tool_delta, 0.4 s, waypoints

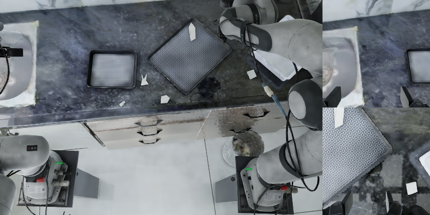R 308 1096 675, 1 100 1, 99 -1 11, 54. L -525 920 513, 3 87 49, 100 0 -5, 89. Camera 1326, 1 95 32, 100 -1 0

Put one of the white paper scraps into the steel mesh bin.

R627405592501499501494
